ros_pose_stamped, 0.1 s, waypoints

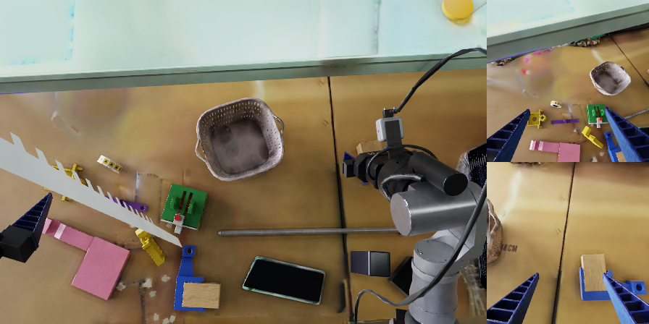R 470 -272 145, 60 9 -80, 14 -99 0, 91. L 335 316 441, 76 -22 -61, -26 -96 2, 103. Camera 253 2 924, 24 0 -97, 0 -100 0
right_pose: {position: {x: 0.4696, y: -0.2722, z: 0.1450}, orientation: {x: -0.945, y: -0.067, z: -0.318, w: 0.025}}
right_gripper: {position: 0.0906}
left_pose: {position: {x: 0.3350, y: 0.3158, z: 0.4414}, orientation: {x: 0.890, y: -0.115, z: 0.436, w: 0.068}}
left_gripper: {position: 0.1034}

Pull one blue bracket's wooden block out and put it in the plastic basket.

right_pose: {position: {x: 0.4798, y: -0.2889, z: 0.1209}, orientation: {x: -0.961, y: -0.073, z: -0.264, w: 0.020}}
right_gripper: {position: 0.0871}
